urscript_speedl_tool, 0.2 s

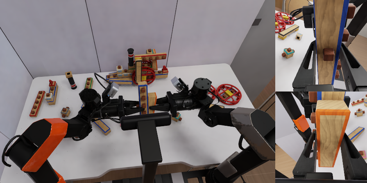R 52 586 400, -100 2 -9, -7 39 92, 31. L 13 588 397, 100 -2 10, 8 -38 -92, 32. Camera 830, 0 78 62, 100 0 0

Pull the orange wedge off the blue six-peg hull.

speedl(in_tool([-0.002, -0.005, -0.020, 0.04, -0.02, -0.04]), a=5) # right
rq_move(255) # right
speedl(in_tool([-0.001, -0.012, -0.016, 0.03, 0.01, 0.00]), a=5) # left
rq_move(255) # left
